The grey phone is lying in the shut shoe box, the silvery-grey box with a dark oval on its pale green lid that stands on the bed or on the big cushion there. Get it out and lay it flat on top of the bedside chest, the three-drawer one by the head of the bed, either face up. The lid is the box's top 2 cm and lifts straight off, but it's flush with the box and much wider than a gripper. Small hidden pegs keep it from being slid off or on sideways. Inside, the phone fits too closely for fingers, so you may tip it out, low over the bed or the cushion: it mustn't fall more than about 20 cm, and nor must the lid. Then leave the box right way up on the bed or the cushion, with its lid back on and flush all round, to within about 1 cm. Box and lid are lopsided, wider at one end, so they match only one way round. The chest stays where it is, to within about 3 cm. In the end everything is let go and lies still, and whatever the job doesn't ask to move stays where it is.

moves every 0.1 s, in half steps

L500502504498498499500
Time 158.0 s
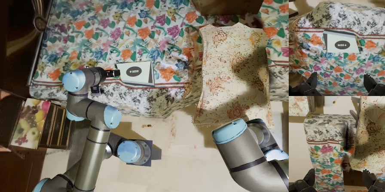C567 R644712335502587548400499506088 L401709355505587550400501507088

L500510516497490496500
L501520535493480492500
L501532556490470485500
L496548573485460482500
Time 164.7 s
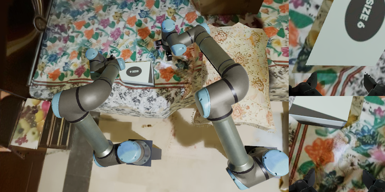C567 R462801419484599501483496598087 L361818407511599504532500405088

R387568444496514495500
R402560445495512497500
R417552451497512496500
R432546457497510498500
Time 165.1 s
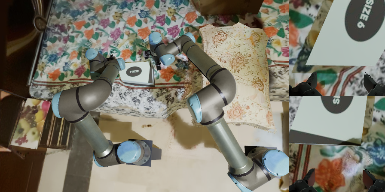C567 R442813408487599500492499600087 L361818407511599504532500405088

R446536465499508497500
R461528476
R476518482
R490510494
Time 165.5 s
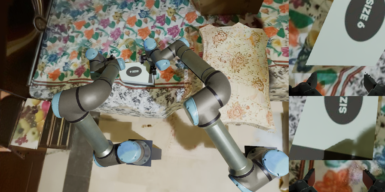C567 R435818404488599500494500600087 L361818407511599504532500405088

R497502498
hold
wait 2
R499512497 L501510503
R496520495498502499500 L503520504
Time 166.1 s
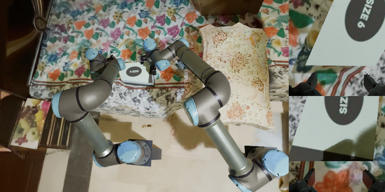C567 R435819404488599500494500600087 L361819407511599504532500405088

R495528493 L502526505
R495528493 L503526506
R496526495 L504526505
R495526497 L507524504
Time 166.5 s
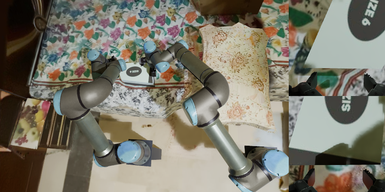C567 R434823403488599499495500600087 L361824408511599504532500405088

R496520500 L506518501
R490510501 L513510498
R487502502 L515504497
R484500500 L518502496
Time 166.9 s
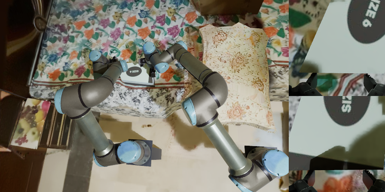C567 R432825403488599499495500600087 L363826408512599504532500405088

R487500499 L516498500
R491502500 L512498500
R494500499 L509496500
R492498498 L509496500
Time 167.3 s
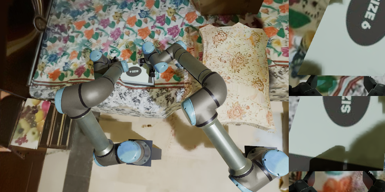C567 R432825403489599499495501600088 L363826408511599504532500405088

R493498496 L509494500
R493490496 L509488500
R493482496 L509480500
R493466496 L509466500
R493450501 L508456502
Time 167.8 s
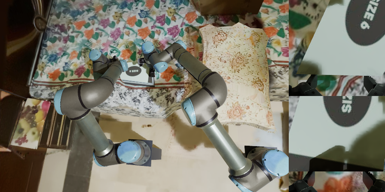C567 R432824403489599498495501600088 L363823408511599504532500405088

R493460501 L508466502
R493476501 L508484502
R494490499 L508496502
R494490499 L508498502
R494490499 L508498502
R493492501 L508498502
R493492501 L508498502
R493492501 L508498502
R494492499 L508498502
R494492499 L508498502
R514470517501504503500 L529474530499504497500
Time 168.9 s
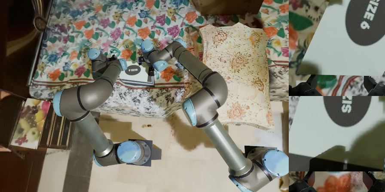C567 R432820403489599499496501600088 L364819408511599504532500405088

R535448536501508503500 L550452558499510497500
R550430551501510503500 L568436579501512498500
R550428551502510501500 L567440577500512500500
R550428551502510501500 L567438577500512500500
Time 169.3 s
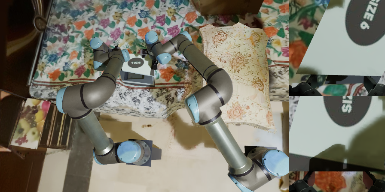C567 R441810412489599500502501600088 L373809421511599503526500403088

R550428551502510501500 L569438578498512499500
R536454538501508503500 L553464557501510498500
R522480526501506503500 L539490540501506498500
R510500515 L528510525501504498500
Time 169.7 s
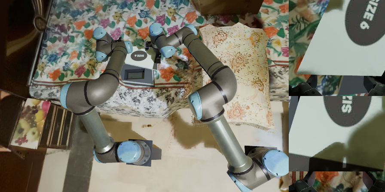C567 R448804418489599500507500600088 L381803431512599503521500402088

R514500517501504503500 L530508528498504499500
R512504516 L529508526498506499500
R512506516499504502500 L529508526
R512506516 L528508525501506498500
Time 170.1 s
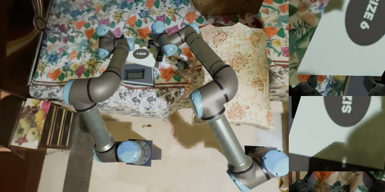C567 R451804421488599501509500600088 L384805435512599502519500402088

R511506513500504500500 L528508523
R511510513 L527512522
R509514512 L525516521498504499500
R510518515500502500500 L527520522
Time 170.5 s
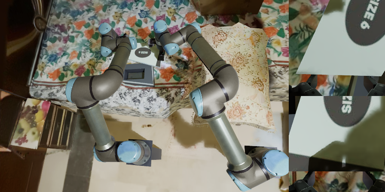C567 R454806423489599501511500599088 L387807439512599502517500402088

R510518515500502500500 L527518522498506499500
R511518513500504500500 L527518522
R509516512 L527518522
R508514511 L524518518501504498500
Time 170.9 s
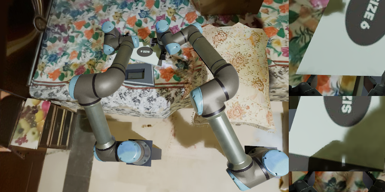C567 R457810426489599501513500599088 L390810443512599501515499401088

R508516511501502503500 L524518518
R508514514 L526516519
R510516515499504502500 L527518522499504497500
R510514515 L527518522
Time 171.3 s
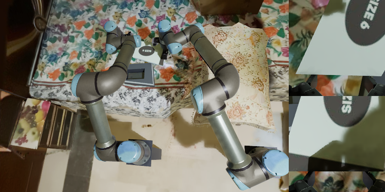C567 R459813429489599501515501599088 L393813447512599501513500401088

R509516512 L528520520
R511518513502502501500 L528520520499504497500
R507514513 L524518518
R508514511500502500500 L524518518501506498500
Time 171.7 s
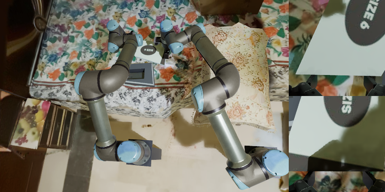C567 R462816431489599502516500599088 L396817450513599501511499401088

R509516512500502500500 L525518516
R511518513500504500500 L528518520
R510516515 L527518522498504499500
R510518515 L527520522
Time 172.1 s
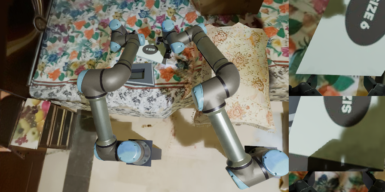C567 R464819433490599501519501598088 L399820454513599501510500400088

R510516515500502500500 L528520520498506499500
R508514511 L525516516
R505518507 L521520512
R502524505 L517528507
